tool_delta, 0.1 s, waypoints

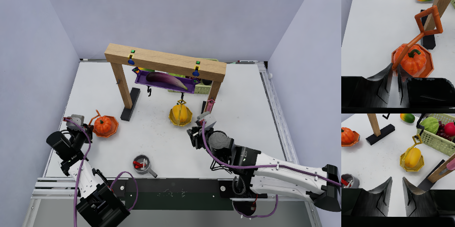R 92 739 361, -53 25 81, 84 2 54, 22. L -354 835 423, 14 24 96, 99 -1 -14, 11. Camera 944, 1 86 51, 100 -1 0

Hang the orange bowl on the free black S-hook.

R500499500500500500499 L509503498503498498489
